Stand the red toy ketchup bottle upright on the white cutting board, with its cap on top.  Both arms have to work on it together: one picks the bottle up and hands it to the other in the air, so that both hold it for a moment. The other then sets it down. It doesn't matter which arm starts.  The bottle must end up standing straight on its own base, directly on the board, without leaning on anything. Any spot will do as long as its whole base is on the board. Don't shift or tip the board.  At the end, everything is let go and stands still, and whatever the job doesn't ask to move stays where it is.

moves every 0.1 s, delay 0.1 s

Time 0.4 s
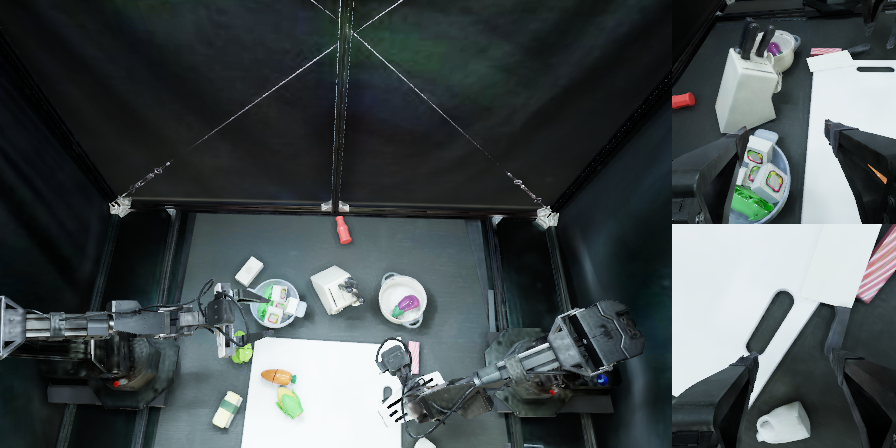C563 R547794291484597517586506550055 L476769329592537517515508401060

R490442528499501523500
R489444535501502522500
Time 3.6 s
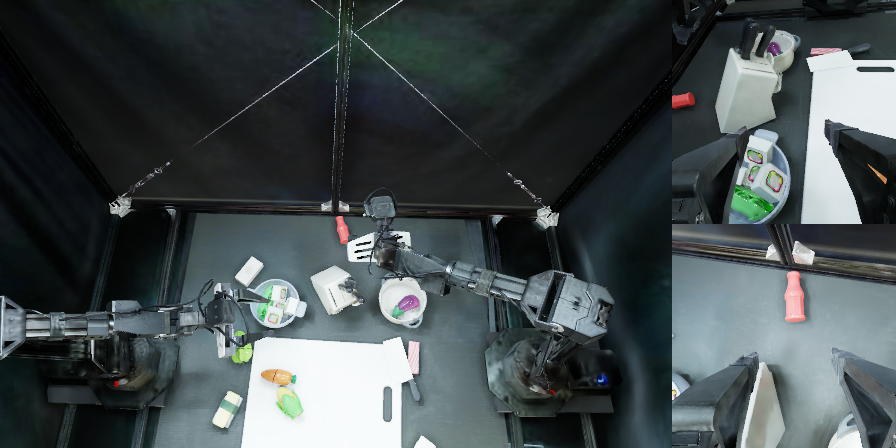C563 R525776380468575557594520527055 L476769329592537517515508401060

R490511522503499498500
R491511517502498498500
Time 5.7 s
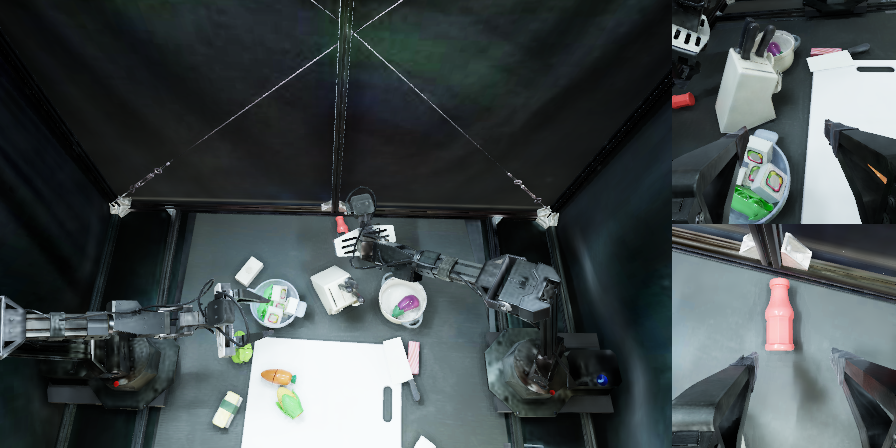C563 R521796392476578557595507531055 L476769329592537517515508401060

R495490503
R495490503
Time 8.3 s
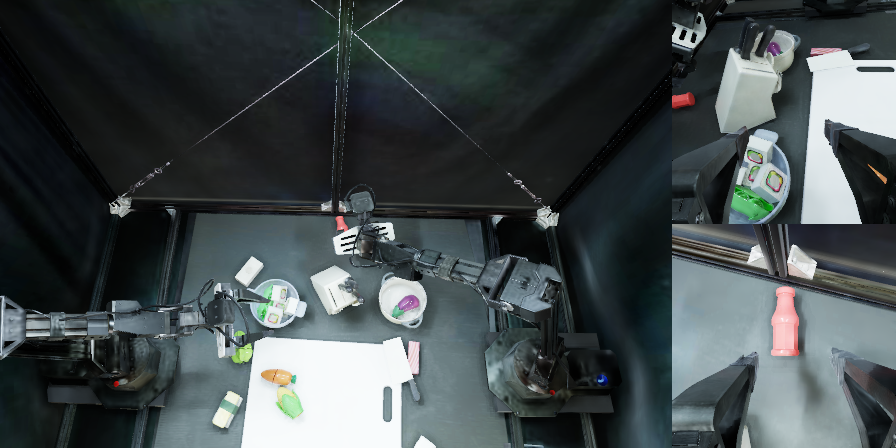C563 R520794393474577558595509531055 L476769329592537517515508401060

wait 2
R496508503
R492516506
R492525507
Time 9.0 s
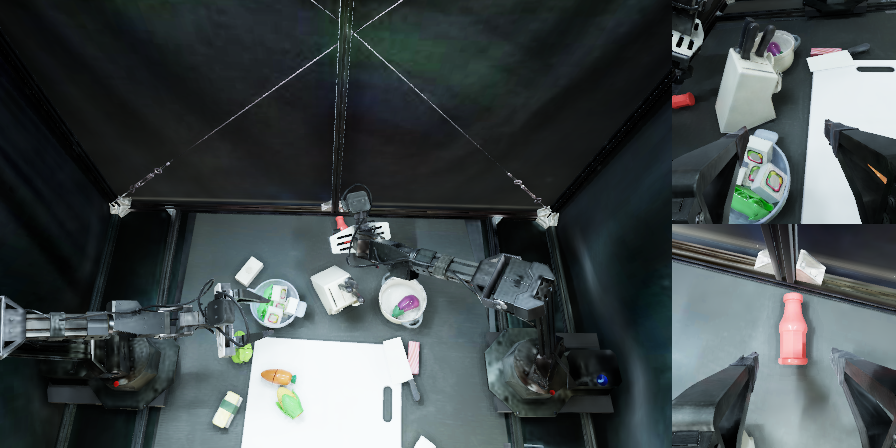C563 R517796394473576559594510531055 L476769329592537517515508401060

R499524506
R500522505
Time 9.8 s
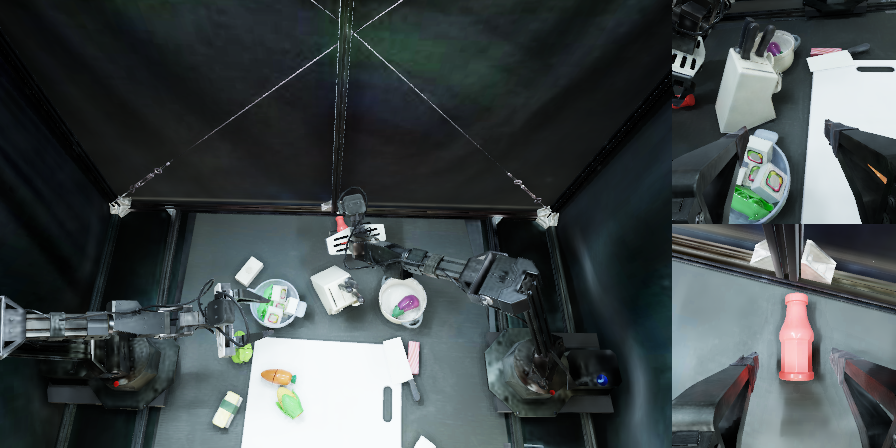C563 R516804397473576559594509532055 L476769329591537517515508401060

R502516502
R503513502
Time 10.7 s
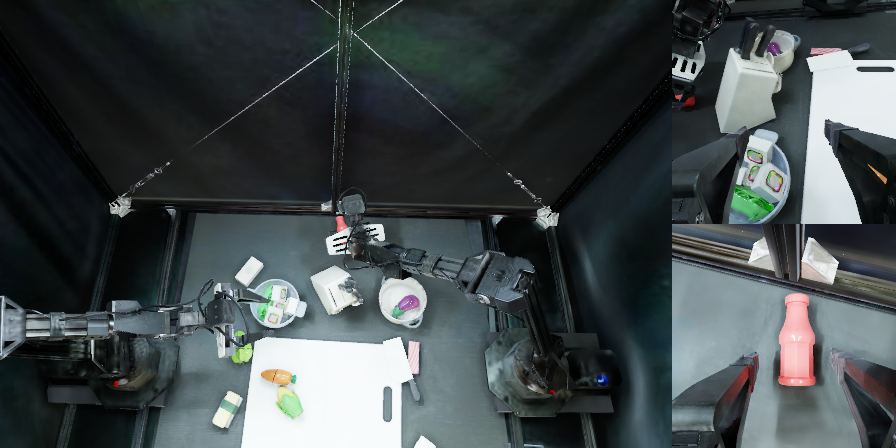C563 R515805397473576559594509532055 L476769329591537517515508401060

R502507500
R502505500
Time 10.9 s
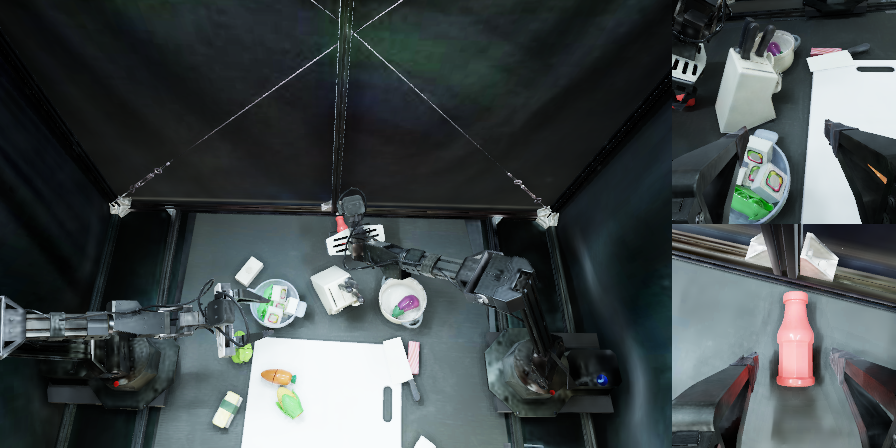C563 R516807397473577559595509531055 L476769329591537517515508401060

R501503500
R501502500
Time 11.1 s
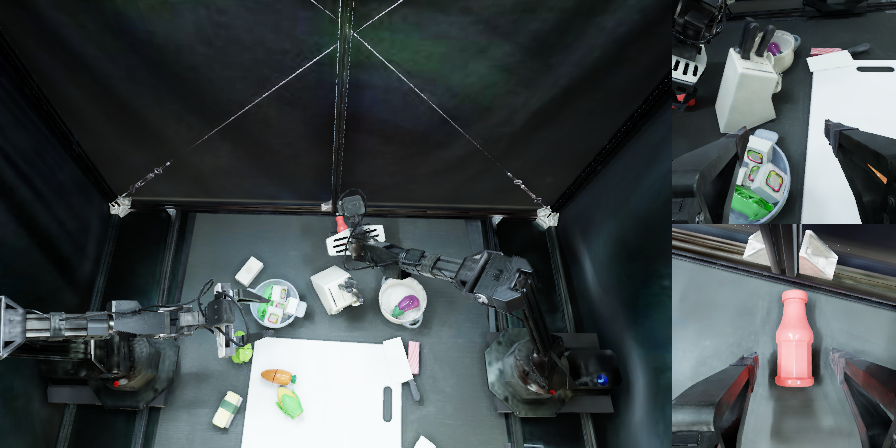C563 R516807397473577558595509531055 L476769329591537517515508401060

R501502500
R501502499
R501502500
R501502499
R500501500
R501502499
R500501500
R500503499
R501505498
R500505498
R501504498
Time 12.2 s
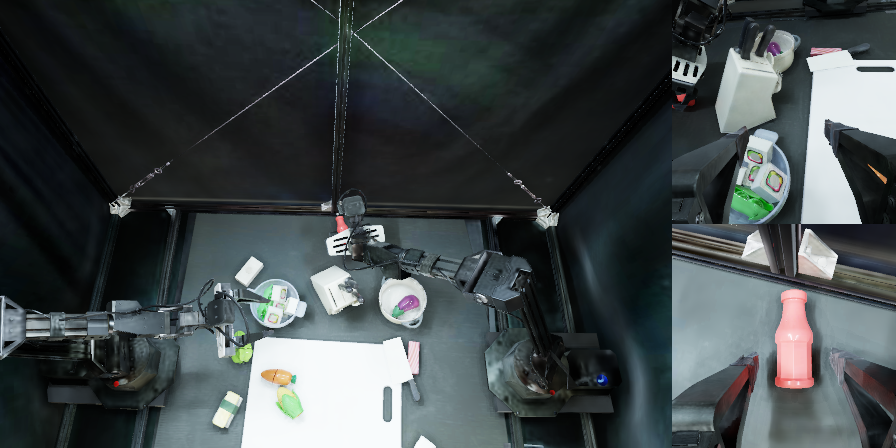C563 R516808398473576559595509531055 L476769329591537517515508401060

R502504497
R501502498
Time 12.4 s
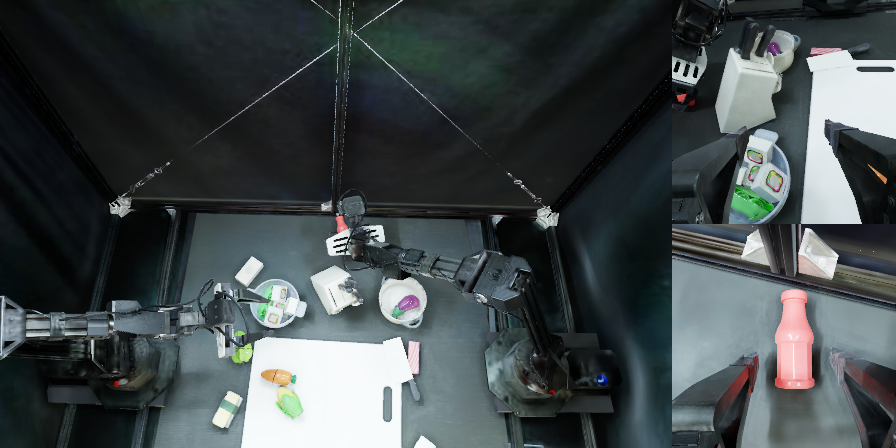C563 R516808398473577559595509531055 L476769329591537517515508401060

R501502498
R501502498
R501502498
R501502498
R501501498
R501501498
R502501499
R502501499
R501501499
R501501499
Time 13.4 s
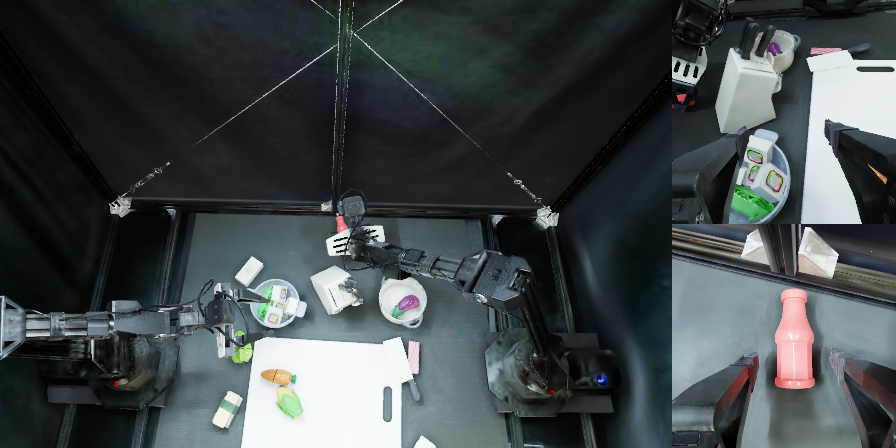C563 R516808398473577558595509531055 L476769329591537517515508401060

hold
hold
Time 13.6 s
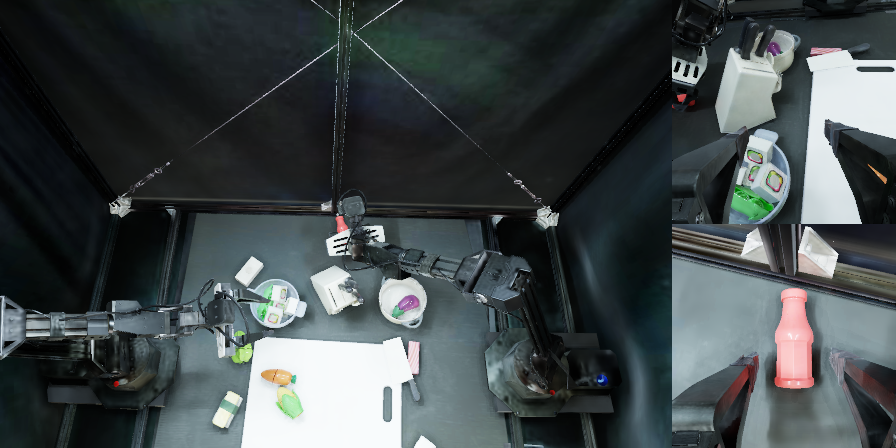C563 R516808398474577558595509531055 L476769329591537517515508401060

hold
R500501499500499499460
R500501499500499499460
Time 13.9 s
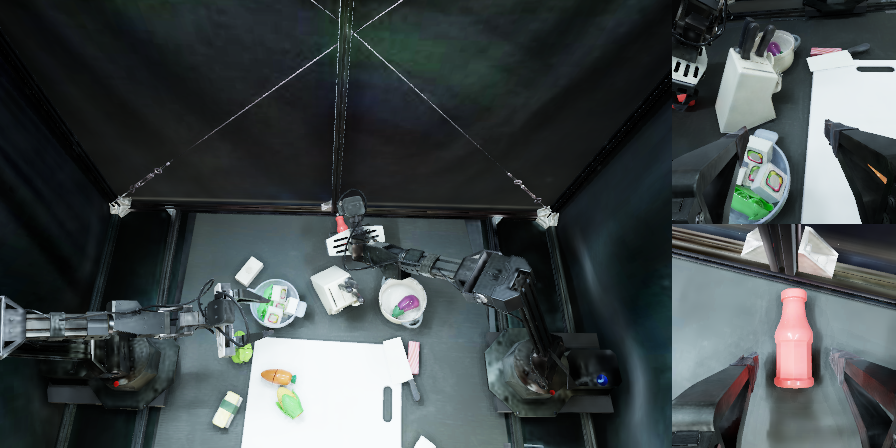C563 R516808398474577558595509531048 L476769329591537517515508401060

R500501499500500500460
R500501500500500500473
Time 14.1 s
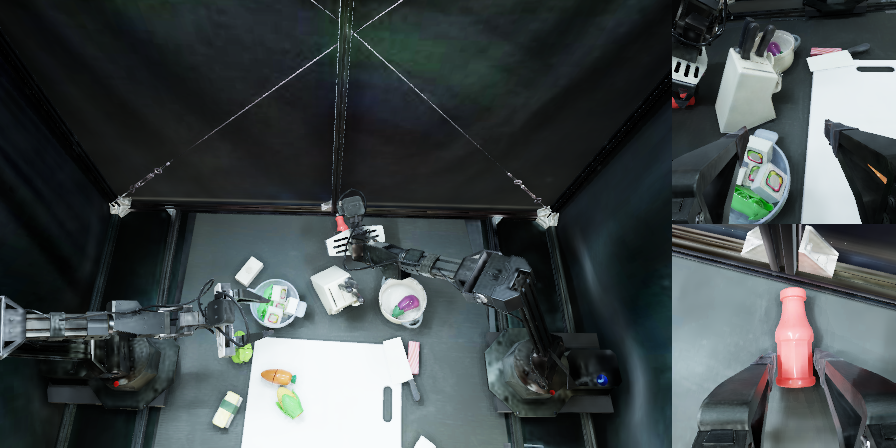C563 R516808397474577558594508532028 L476769329591537517515508401060

R499500499500500500473
R500501500499500500473
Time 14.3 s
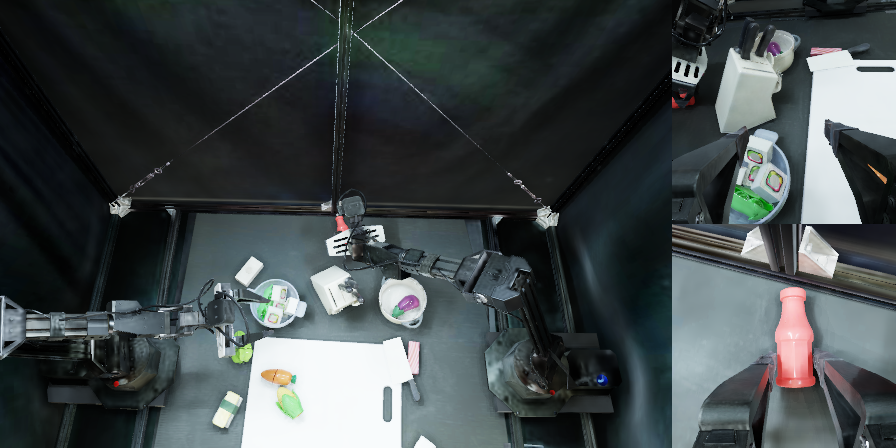C563 R516808398474577558594508532028 L476769329591537517515508401060

R501494498500500501490
R501487496
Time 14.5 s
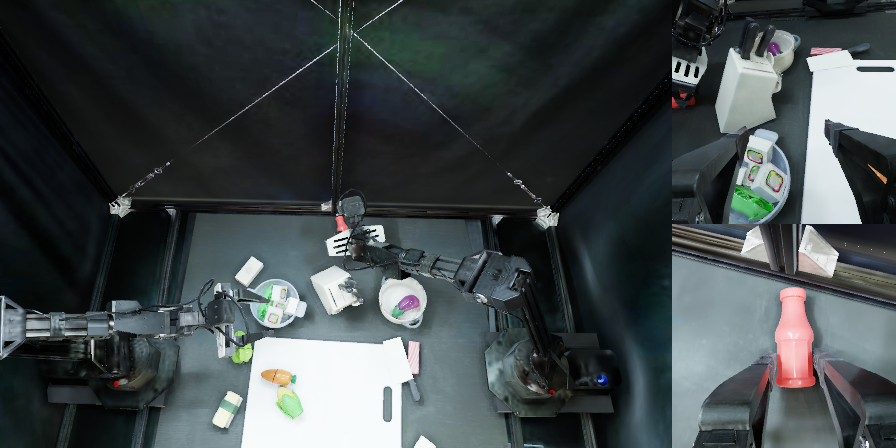C563 R516808397474577558594508532028 L476769329591537517515508401060

R503473492501499504490
R504461489502498506490
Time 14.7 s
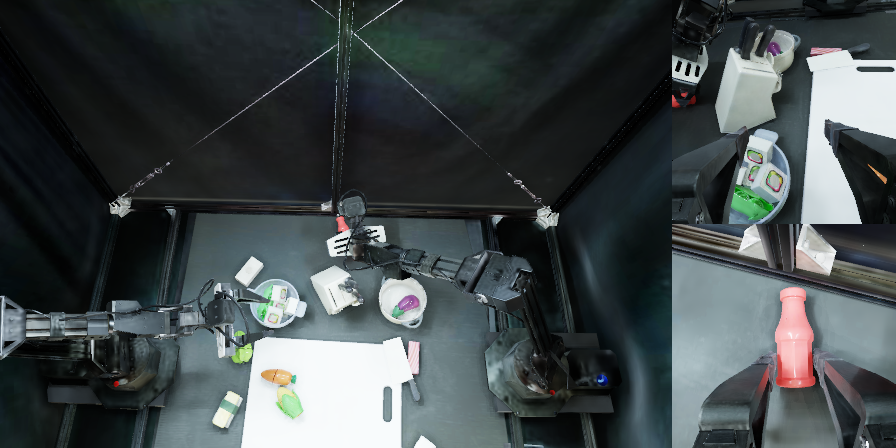C563 R517806396474577558595508532028 L476769329591537517515508401060

R502460491503497506490
R501460490502494507490 L500499500
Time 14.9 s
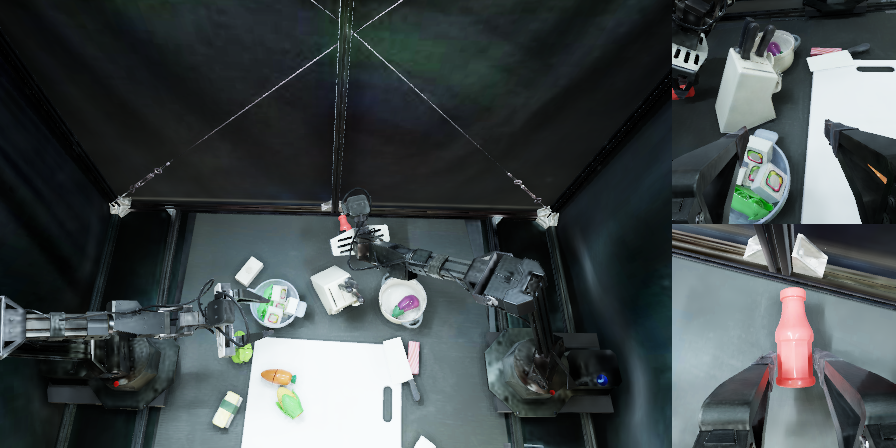C563 R518800395470575559594511533028 L476769329591537517515508401060

R502457488502492509490 L500498500
R502460489501492510490 L501497500
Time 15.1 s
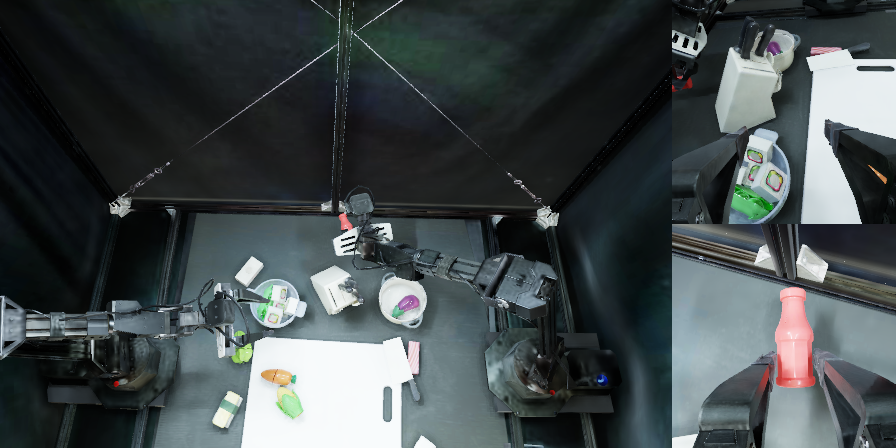C563 R518796393466574558592513537028 L475770329591537516515508401060

R504461490502492510490 L502494499
R504459489503491511490 L503490499
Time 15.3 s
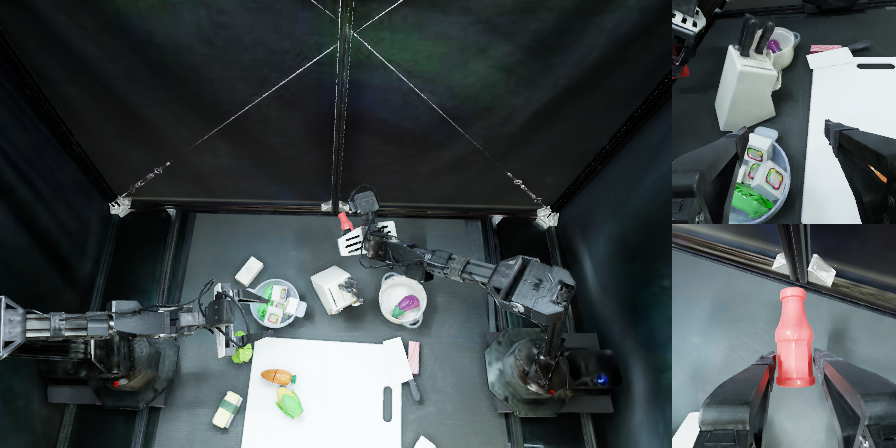C563 R519788391458571556588519543028 L475770329591538517515508401060

R503465490502492510490 L503489498501501498500
R502465487503492510490 L505484499502501498500
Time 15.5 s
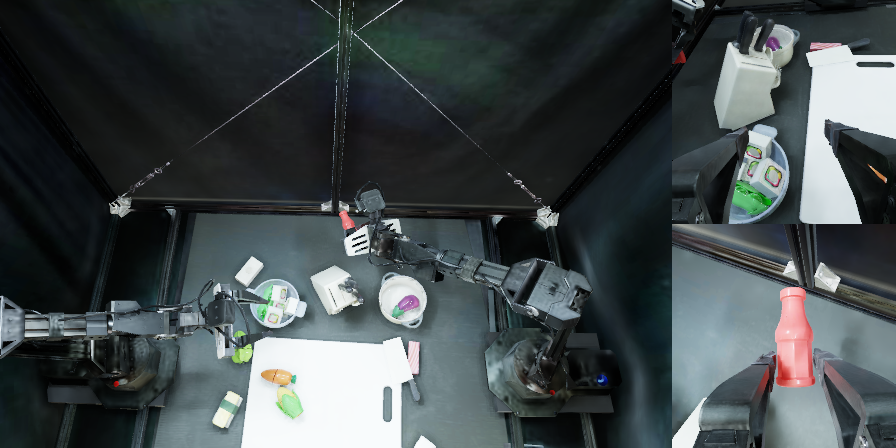C563 R519781389451568554584523549028 L475770328591539516515508401060

R503463485504491511490 L506481498
R502469488504493510490 L506481498
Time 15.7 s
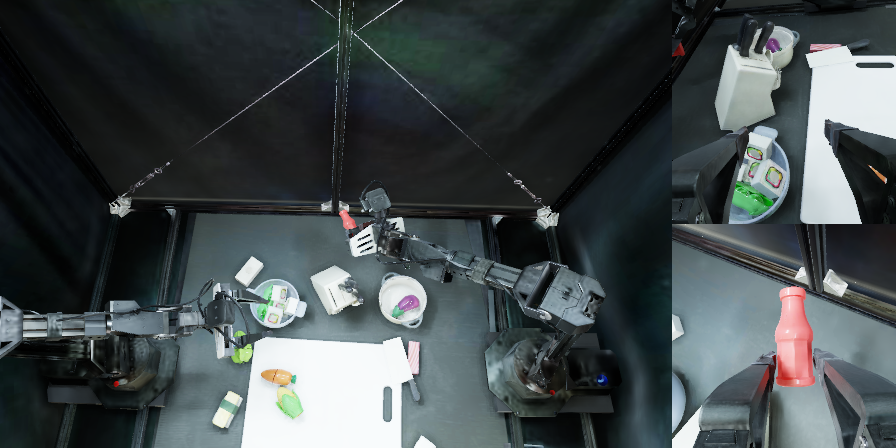C563 R520776386444564553580526554028 L475768328591539516514509401060

R501470485505493510490 L507479496501501499500
R501467481506491511490 L508476495501501500500
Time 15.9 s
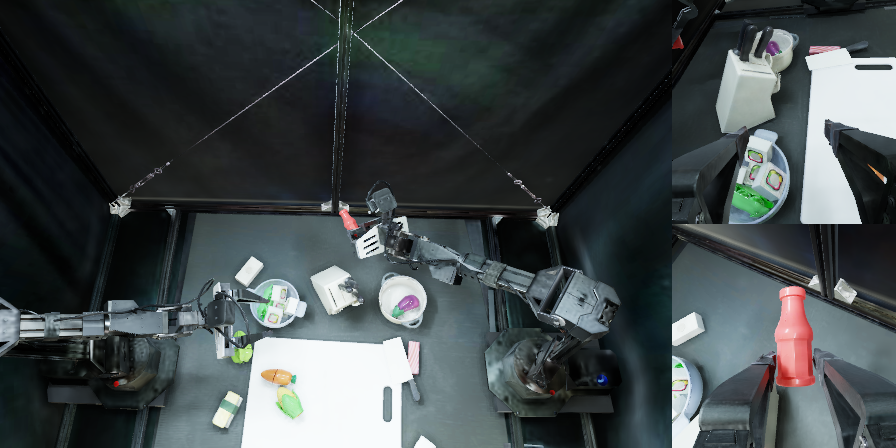C563 R520772384440561552578528557028 L475767328591539516514509401060

R500474485505492508490 L507479496
R499472479506491510490 L510468493500503501500
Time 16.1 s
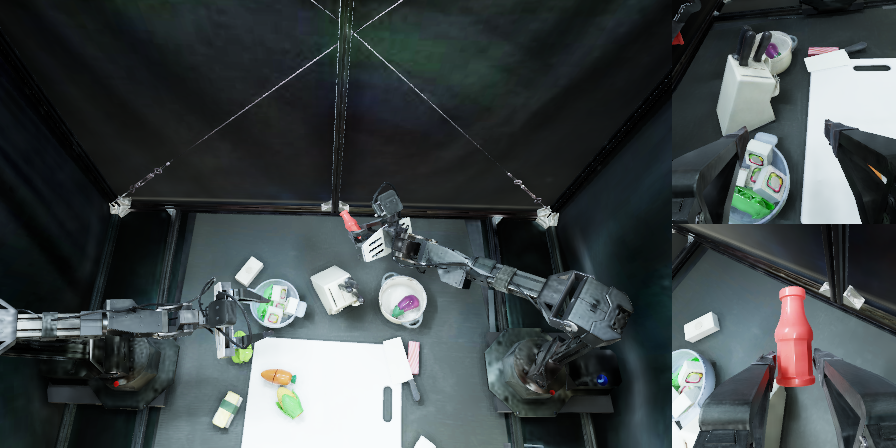C563 R521767381434555551573529562028 L476765327590540516513510401060

R498469471508489512490 L514456489499505503500
R495467464509487513490 L515457488499506503500
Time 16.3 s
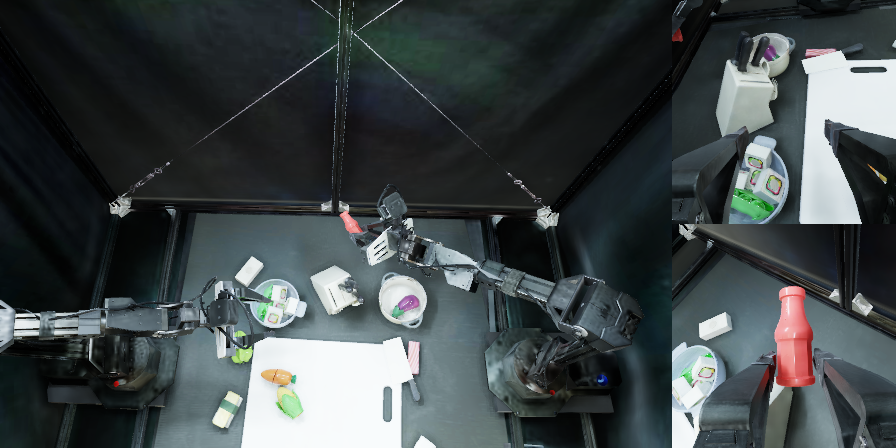C563 R521763378429550550568530567028 L478761326589543514511510401060

R492472460510487511490 L513463489498506502500
R493481467507490508490 L509474493498504501500
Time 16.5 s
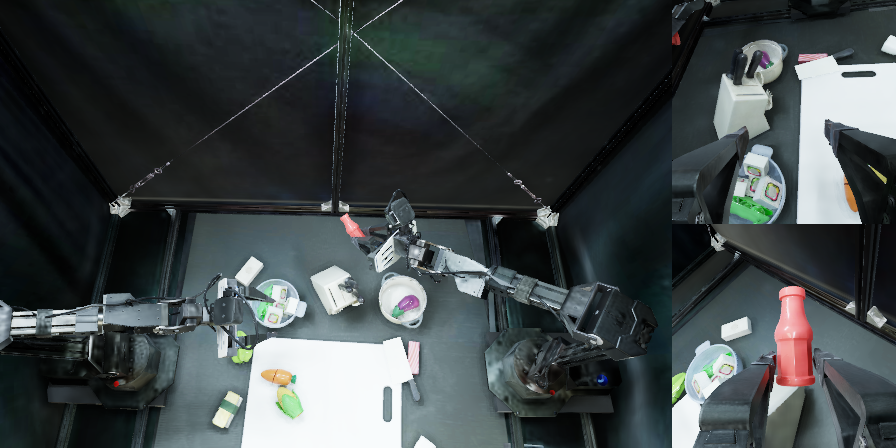C563 R520756371421540546559529576028 L480754324588546510506510401060

R492486466505491508490 L510476493497504501500
R491487463506490509490 L511476493497504501500
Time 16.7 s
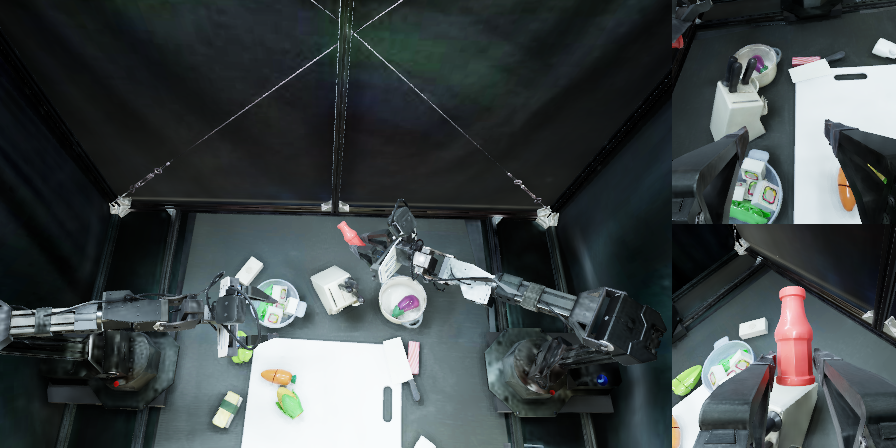C563 R520754366417535543554529579028 L481751322587548507503509400060

R491490465506490507490 L510478494497504501500
R490492463507490507490 L510479495498504501500
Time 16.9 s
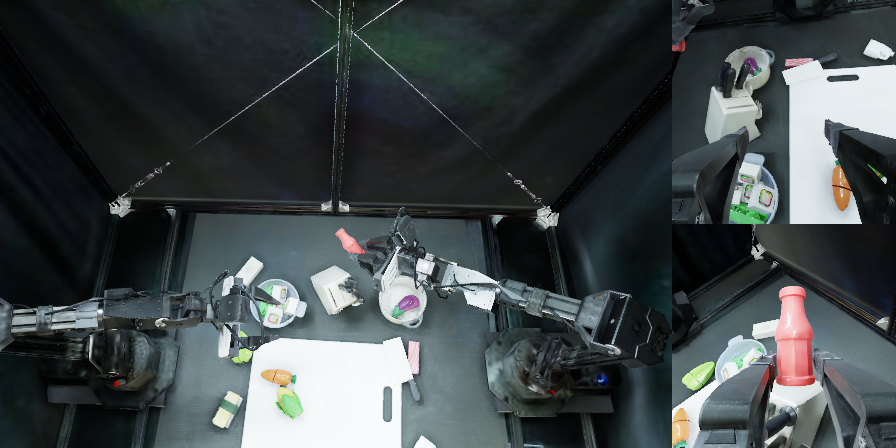C563 R519752361414531540549527583028 L482749321587549504501508400060

R490494461507490507490 L511480496498504501500
R489495461507491507490 L511481497498503501500
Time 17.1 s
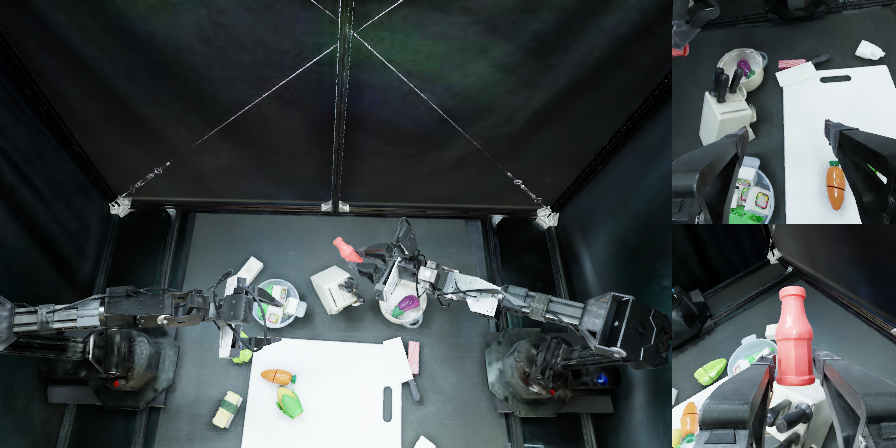C563 R517751356411526537543525587028 L484747319586551501497506400060

R488498460507491507490 L511482497498503501500
R488499459507491506490 L511483497498504501500
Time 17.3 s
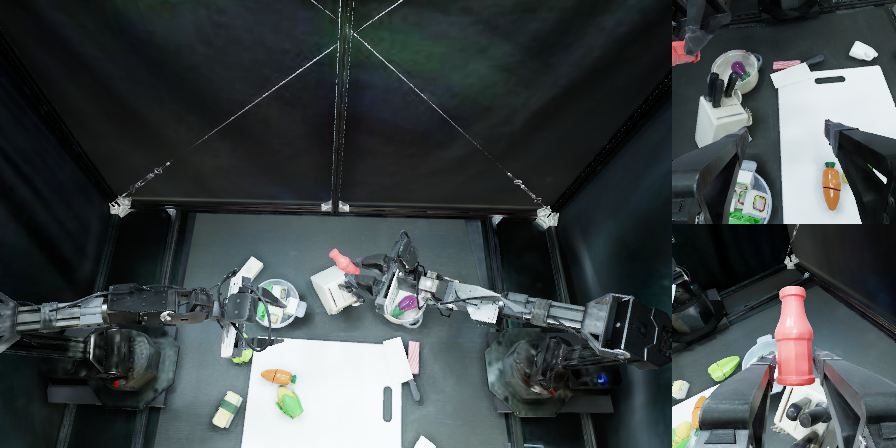C563 R516750349408520533537521591028 L485746318585553498495505400060

R487501458507491506490 L511484498498504501500
R487506458507492505490 L511485499497504501500
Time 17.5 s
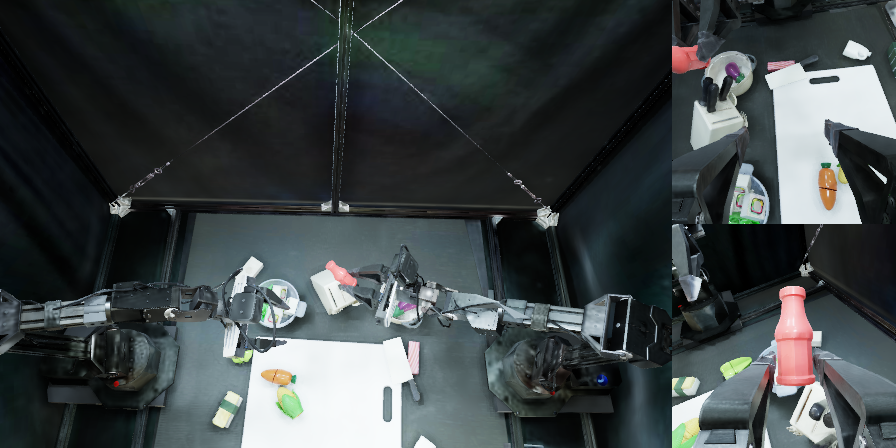C563 R514749342405515529531517594028 L487745317584555495492504400060

R486510458507493504490 L511487499497503501500
R487511460507493503490 L511488499498503500500
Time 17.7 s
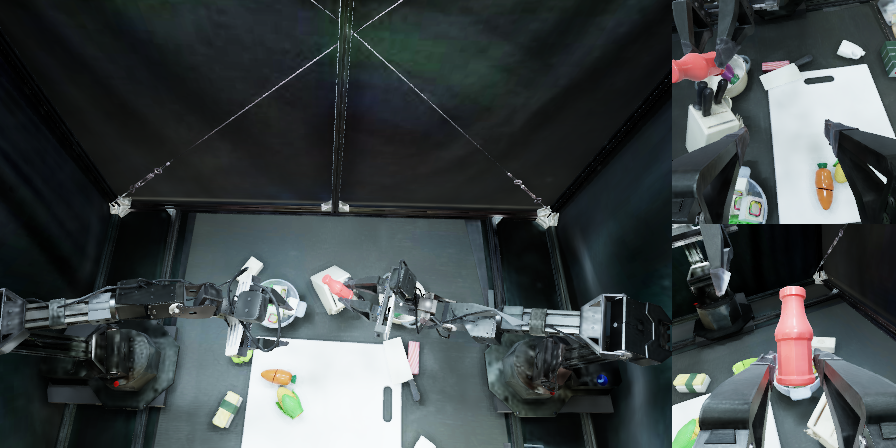C563 R512749335404510525526513596028 L489744317582556492489502401060

R488512464506494502490 L510490500499502500500
R490512471505496501490 L508490500
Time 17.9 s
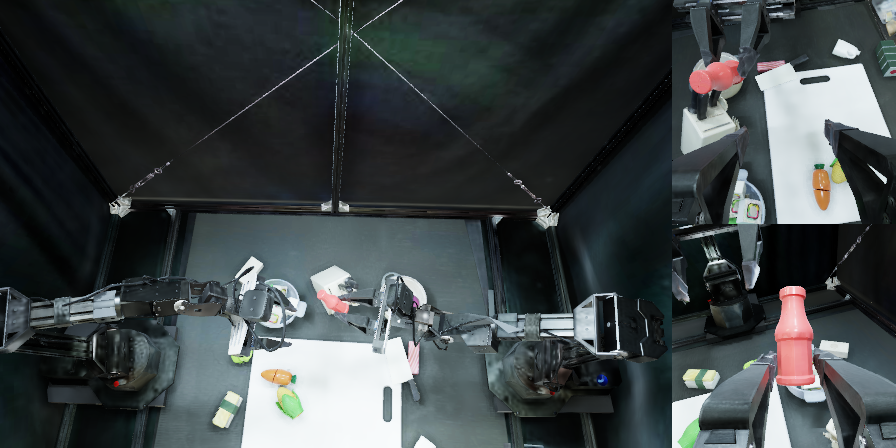C563 R510750328403507521522508597028 L490744316581558489487501401060

R492512475504497500490 L507490501
R493510479503497500490 L507490501499500498500
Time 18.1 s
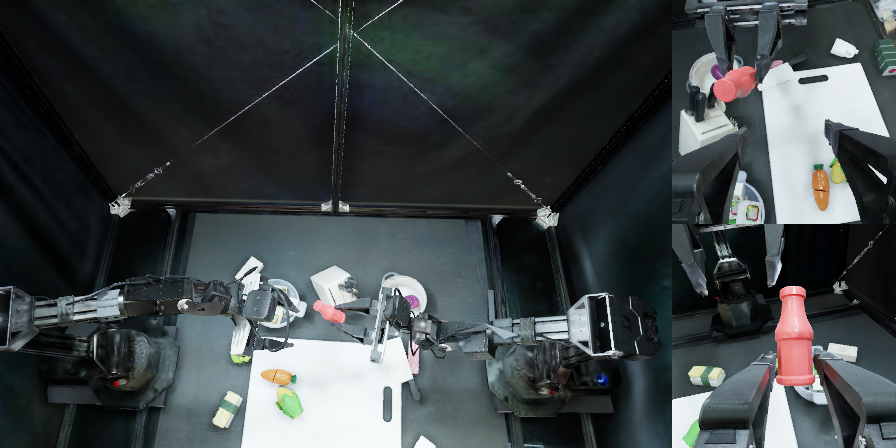C563 R508751324402506519519505598028 L491744316580558489486500401060

R494509483502498501490 L506490500
R495508487501498500490 L505490500499501498500
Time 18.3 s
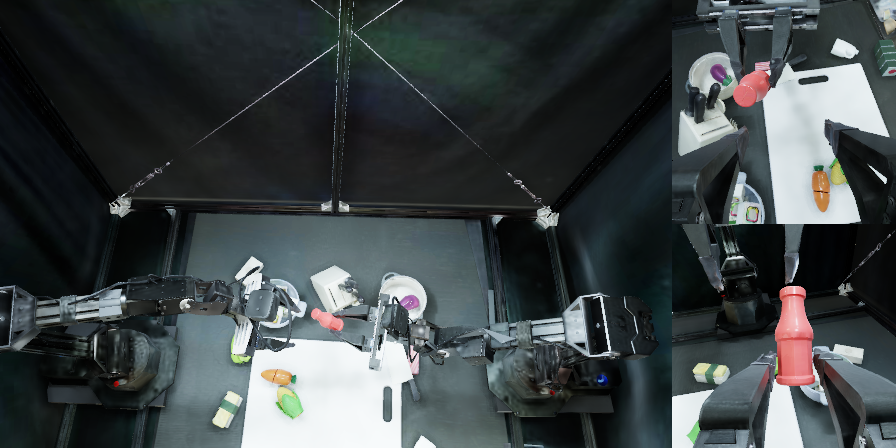C563 R507752320402505518518503598028 L492744316580559488486500401060

R496507488 L505490501
R496507490501498500490 L504490501
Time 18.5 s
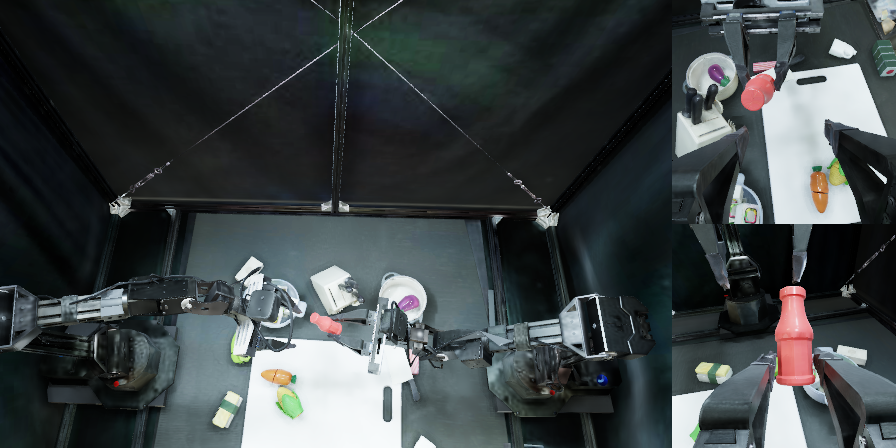C563 R507752319402504517517502599028 L492744315580559487485499401060

R496506490 L504490502
R496506491 L504490502
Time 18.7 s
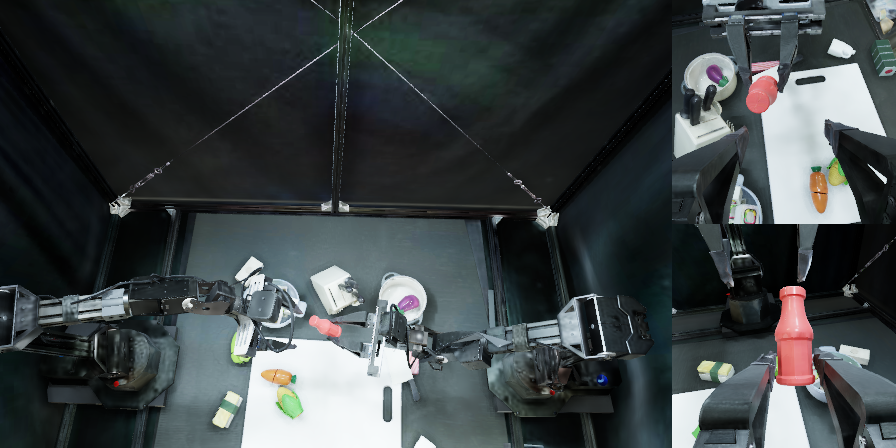C563 R506753318401504516516501599028 L492745315580559487485499401060

R496506490 L504489502
R496505490501499500490 L504489503
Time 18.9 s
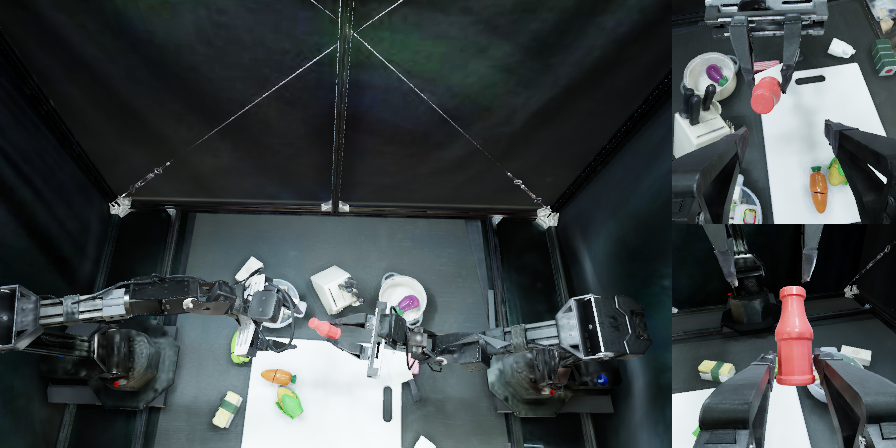C563 R506754316401504516516501599028 L493745315580559487485499401060

R496504492 L504489502
R497503494 L504489502
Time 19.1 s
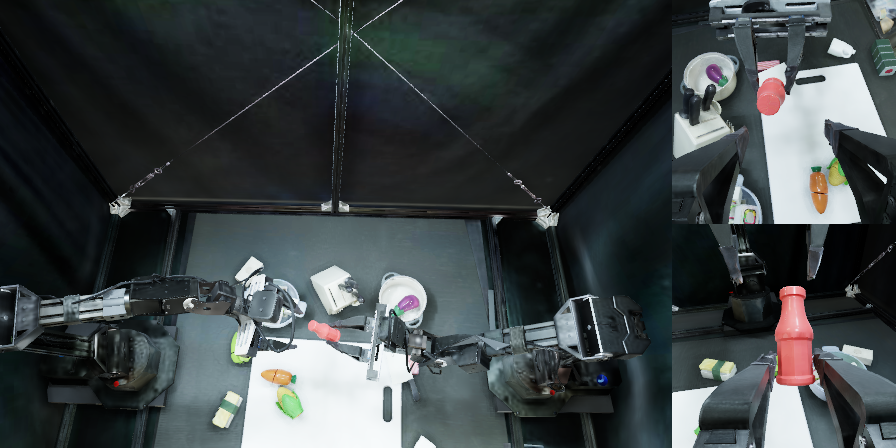C563 R506754315401504516516500599028 L493745315580559487485499401060

R497502495 L503489503
R497502496 L503489502
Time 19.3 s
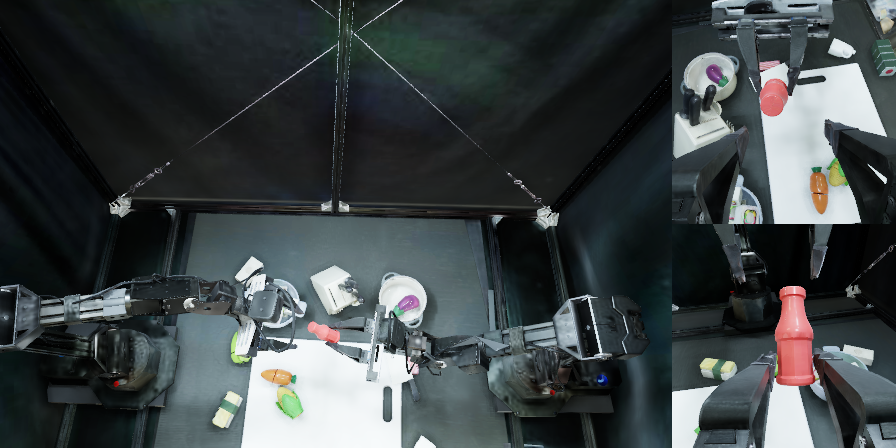C563 R506754315401504516516500599028 L493745315580559487485499401060

R497502496 L503489502
R497502496 L503489502
R497502496 L503489502
R497502496 L503489502
R497502496 L503489502
R497502496 L503489502
R497502496 L503489502
R497502496 L503489502
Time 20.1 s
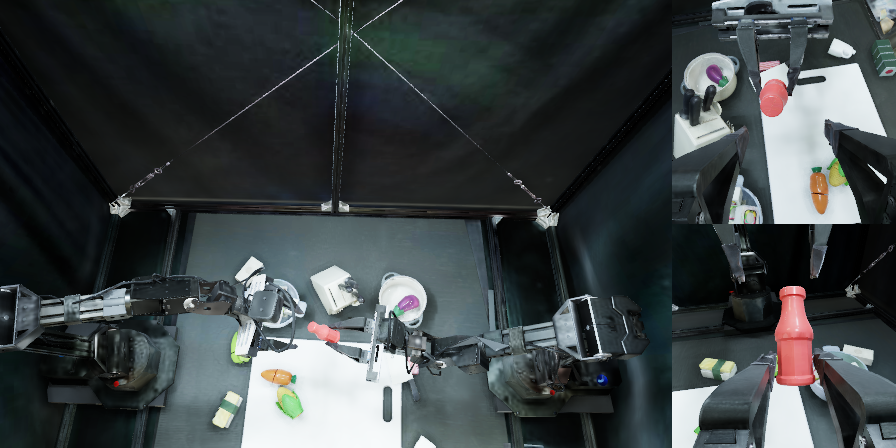C563 R506754315401504516516500599028 L493745315580559487485499401060

R498500497 L503489502
R498500497 L503489502
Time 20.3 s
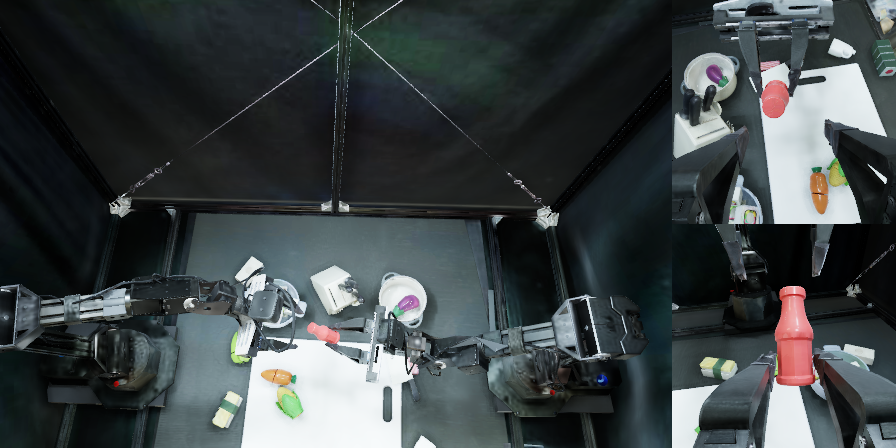C563 R506755315401504516516500599028 L493745315580559487485499401060

R498500497 L503489502
R498500497 L503489502
R498500497 L503489502
R498500498 L503489502
R498500498 L503489502
R498500497 L503489502
R498500497 L502491501
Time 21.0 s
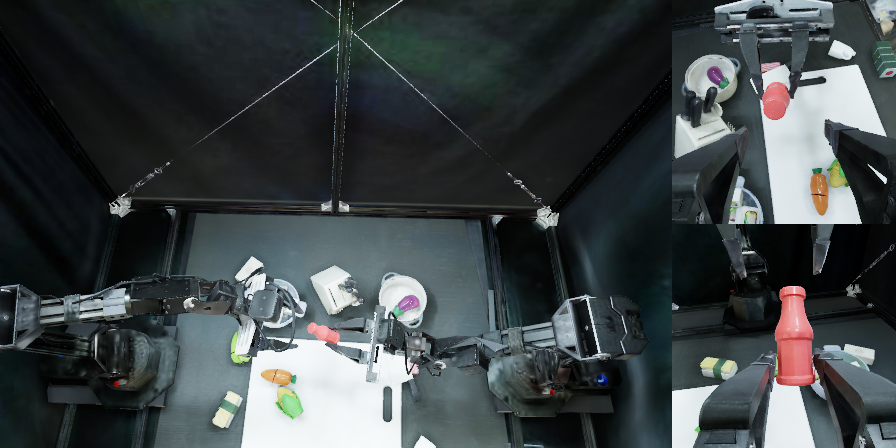C563 R506755315401504516516500599028 L493744315580558487485499401060

R498500498 L501494501
R498500498 L500496501
